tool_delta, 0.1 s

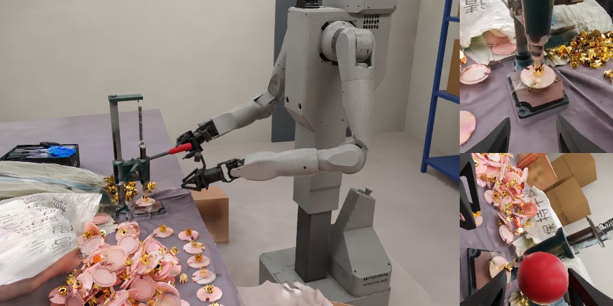R -200 679 1878, -42 12 -90, -52 -85 13, 54. L -178 768 1754, -95 32 5, 5 0 100, 40. Base. Camera 906, 0 34 94, 100 0 0

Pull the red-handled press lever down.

R498503474500500499502 L500500500500500500502 B500500500
